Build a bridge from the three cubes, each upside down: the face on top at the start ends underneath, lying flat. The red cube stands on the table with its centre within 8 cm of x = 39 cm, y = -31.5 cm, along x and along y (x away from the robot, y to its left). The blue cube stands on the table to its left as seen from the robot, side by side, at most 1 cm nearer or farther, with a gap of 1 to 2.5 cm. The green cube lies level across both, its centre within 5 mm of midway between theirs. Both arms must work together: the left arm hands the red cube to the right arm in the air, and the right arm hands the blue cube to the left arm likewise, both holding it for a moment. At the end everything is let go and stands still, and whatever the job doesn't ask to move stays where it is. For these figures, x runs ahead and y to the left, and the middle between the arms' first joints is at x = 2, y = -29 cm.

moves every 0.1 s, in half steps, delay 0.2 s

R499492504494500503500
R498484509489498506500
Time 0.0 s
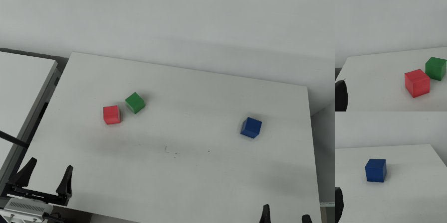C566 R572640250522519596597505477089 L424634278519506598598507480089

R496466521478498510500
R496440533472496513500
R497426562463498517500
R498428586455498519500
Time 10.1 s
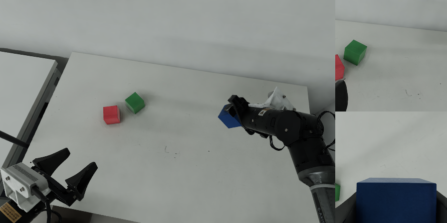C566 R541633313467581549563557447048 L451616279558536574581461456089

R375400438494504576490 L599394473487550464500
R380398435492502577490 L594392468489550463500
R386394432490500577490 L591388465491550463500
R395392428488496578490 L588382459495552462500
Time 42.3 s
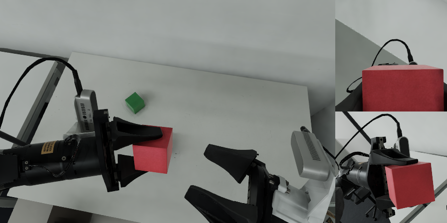C566 R509569264412501547537562569088 L495576272598509518497419558048

R495492495 L512468498480506477490
R495492495 L513476502482506481490
R495494497 L513482506483504485490
R495494497 L514486510485504486490
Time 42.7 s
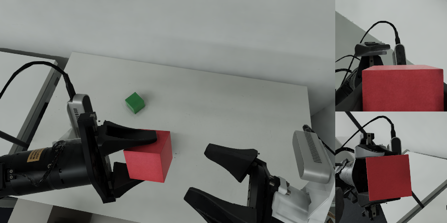C566 R509569264411501546537560570088 L494572269599502517491421561048

R495494497 L514488510486504488490
R495494497 L516490509486504488490
R497494496 L516490511486504490490
R497494496 L516490511486504490490
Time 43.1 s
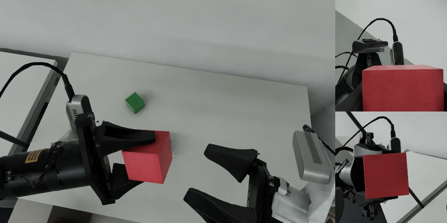C566 R509569264411501546537560571088 L494571269599501517490422562048

R498496498 L516490509486504488490
R496498499 L514490510486504490490
R498498498 L514490512488504490490
L514490512486504490490
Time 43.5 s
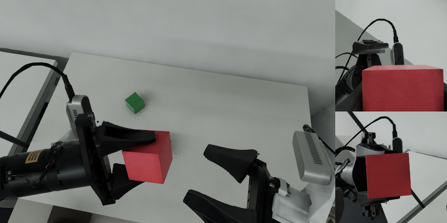C566 R509568264411501546537560571088 L494571269599501517490422562048

L514490510488504490490
L516490509488504490490
L516492511488504490490
L514490512488504490490
L514492510488504490490
L514492510486504490490
L514492512486504490490
L516492511486504490490
L516492511488504490490
L516492511488504490490
L516492511488504490490
L516492511486506490490
L516492511486506490490
L516492511486506490490
L516492509486506490490
L516492509488506490490
L516492509488506490490
L516492509488506490490
L516492509486506490490
L516492509486506490490
R483498505505496503500 L516492509486506490490
R467498510509492504500 L516492509488506490490
R448496524511492504500 L516492509488506490490
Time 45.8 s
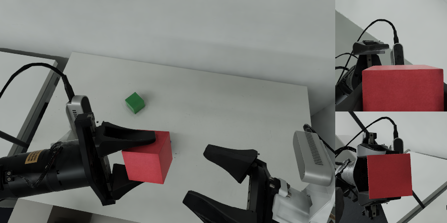C566 R508568263410500544536559572088 L494571269599501517490422562048

R438494536509496506500 L514492510488504492490
R438494538507500505500 L514494510490504492490
R443492533505504503500 L514494510490504492490
R459490522 L512494510491504494490
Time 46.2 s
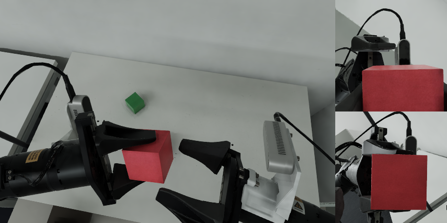C566 R497569266408497538530556577088 L494571269599500517489423563048

R472490515 L512496510489504494490
R485490509 L514496510489504494490
R493490503 L514496508491504494490
R498488498 L512496510491504494490
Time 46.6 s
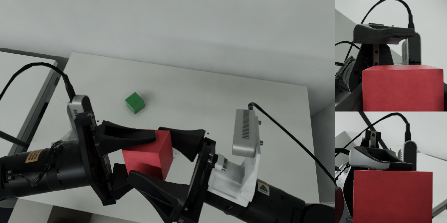C566 R491569271408497540532556577088 L494570269599499517489423563048

R501488494 L512496510491504494490
R503488493 L514496510491504494490
R505488493 L514496508491504494490
R505488493 L512496510489504494490
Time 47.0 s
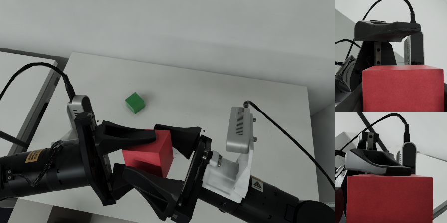C566 R490569271409497540532556576088 L494570269599499517489423563048

R505488493 L512496510489504494490
R505490493 L514496510491504494490
R505490493 L514496508491504494490
R503490493 L514496510491504494490
R505490493 L514496510491504494490
R505490493 L512496510491504494490
R503490493 L512496510489504494490
R505490493 L514496510489504494490
R505490493 L514496508491504494490
R503490493 L512496510491504494490
R505490493 L512496510491504494490
R505490493 L514496510491504494490
R503490493 L514496508491504494490
R505490493 L512496510489504494490
R505490493 L514496510489504494490
R503490493 L514496510491504494490
R503490493 L512496510491504494490
R505490493 L512494510491504494490
R505492493 L514496510491504494490
R503492493 L514496508491504494490
R505492493504500501460 L514496508491504494490
R505492493504500501460 L512496510489504494490
R505492495502500502460 L512496510489504494490
R505494495502500500460 L514496510491504494490
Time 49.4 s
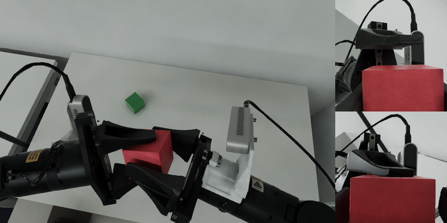C566 R490568271408496540531556577055 L494571269599499517489423563048

R505496495502502500460 L511494506491504494490
R505496495504502499460 L512494508491504494490
R506496497504502499460 L512494508491504494490
R505496495 L512494508491504494490
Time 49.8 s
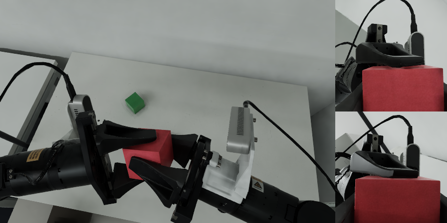C566 R490568271408496540531557577049 L494571269599500517489423563048

R505496495 L512494508491504494490
R505496495 L512494508491504494490
R505496495 L511494506491504494490
R505496495 L511494506491504494490
R505496495 L511494506491504494490
R503498495 L511496506493504493490
R503498495 L511496506493504493490
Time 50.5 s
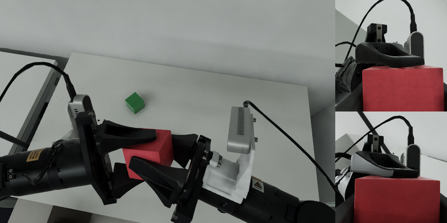C566 R490568271408495540530557577049 L494570269599499517489424563048

R504498497 L511496506493504495490
R504500497 L510498508491502496490
R504500497 L510498508491502496490
R504500497 L510498508491502496490
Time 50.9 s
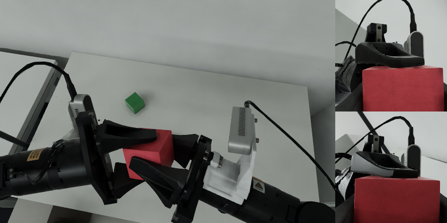C566 R490568271409495540531556577048 L495570269599498516488423563048

R504500497 L510498508491502496490
R504500497 L510498508491502496490
R504500497 L509498506491502496490
R501500496 L507498505491502498490
R499500496 L505498503493502497490
R499500494 L505498503493502497490
R499500496 L503498504493500497490
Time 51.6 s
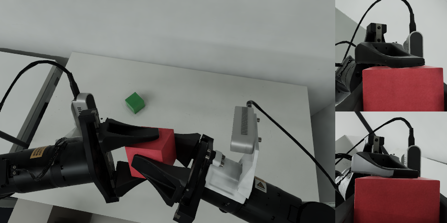C566 R491568271409495541531556576048 L495570270599498516488424564048

R499500494 L502498502493500497490
R499500494 L502498502493500497540
R499500494 L502498502493500497540
R499500494 L502498502493500497534
R499500494 L500498500500500498514
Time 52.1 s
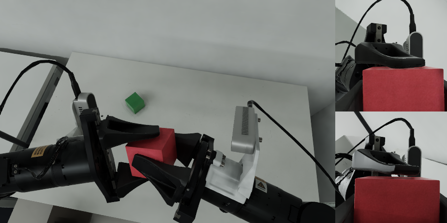C566 R491568271409495541532555577048 L496570270599498516488426566073

R499500496 L500498498
hold
hold
hold
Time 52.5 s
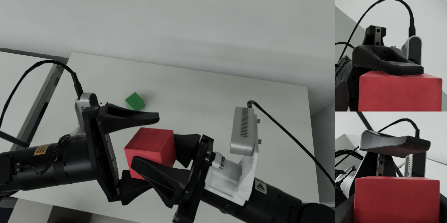C566 R490568271409495541532555577048 L496570270599497516487427567087

L481500495
L465502496
R506510499501498494490 L452518505512498510500
R513520502502498489490 L447530510522496518500
R515544514504498479490 L459550530536496532500
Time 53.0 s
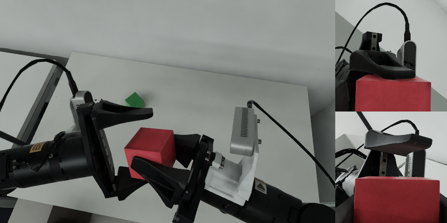C566 R490568271409496541532554578048 L492571273598498519486427567087

R513564524507498470490 L472568546545494543500
R510594541508496456490 L483578560548498548500
R509620557507496448490 L488580569548498550500
R514638566507494440490 L487580574548502550500
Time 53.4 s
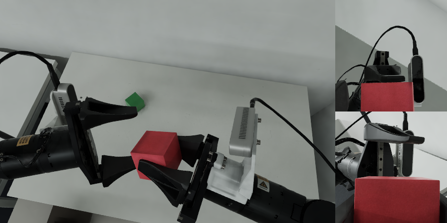C566 R492576272408508539538545581048 L486580279597513522500413550087

R521642567509490437490 L485580572548506552500
R531642566508486435490 L481580573548508552500
R538644562506484436490 L476580570548512552500
R547644556505482438490 L472578568546516552500
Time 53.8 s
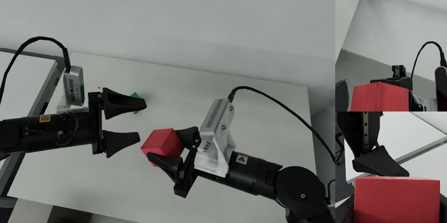C566 R495601281414539533545527585048 L484594292590534525527408528087

R553646553505482438490 L470576569546518552500
R562644547503478438490 L466576567544520553500
R567644544501476439490 L461576566544522553500
R572646537500472443490 L457574565542526553500
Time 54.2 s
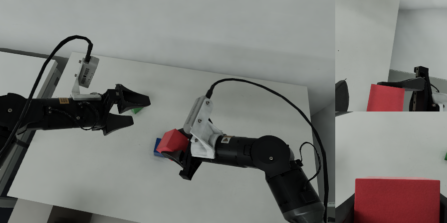C566 R502627289430568522540511591048 L481609304581553526554416504087

R575648531496472444490 L455572563542528553500
R566640524496474454490 L451570562540530553500
R554630518497478462490 L449570562540532553500
R537604513500484476490 L445568563539534554500
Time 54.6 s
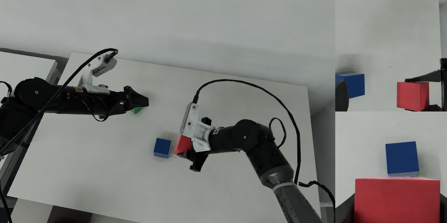C566 R512653293452587508526506596048 L475623315568569525573435480087

R524584510503490485490 L443566564539536554500
R515560503502496491490 L441564566537538554500
R510544500503498495490 L439562566536540552500
R506526499 L443558564533538549500
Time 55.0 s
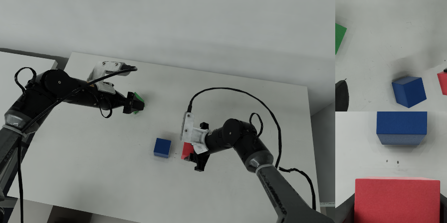C566 R516669294460591503519505598048 L469639324553582521580460456087

R506516497 L444552559533538545500
R504506497 L453538552529532537500
R506502497 L459528544526528532500
R506500497 L468512536523520524500
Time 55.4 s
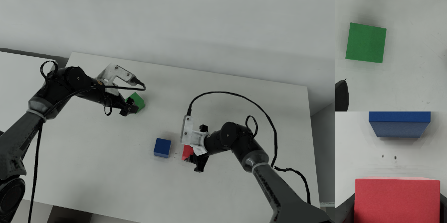C566 R516673294460592504520505598048 L463653332538590519574482436087

R506498497 L475500531520514519500
R506498497 L480488524519510513500
R506498497 L483478519518506509500
R506498497 L485470515518504507500
